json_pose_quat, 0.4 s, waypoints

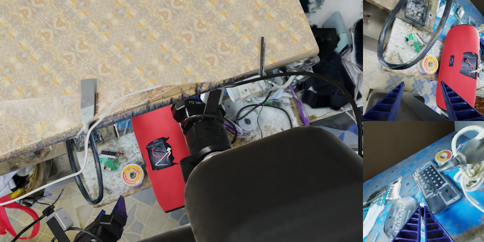R 364 -58 62, 87 -11 -48, -31 -89 -35, 7. L 154 201 105, 60 -32 -73, 23 -81 54, 64. Camera 129 48 1107, 15 -5 -99, -33 -94 0
{"right": {"position": [0.364, -0.058, 0.062], "rotation": [0.071, -0.831, 0.228, -0.503], "gripper": 0.007}, "left": {"position": [0.154, 0.201, 0.105], "rotation": [0.238, 0.910, 0.197, 0.276], "gripper": 0.064}}

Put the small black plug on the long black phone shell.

{"right": {"position": [0.385, -0.064, 0.055], "rotation": [0.049, -0.821, 0.211, -0.528], "gripper": 0.000}, "left": {"rotation": [0.237, 0.910, 0.197, 0.276], "gripper": 0.063}}
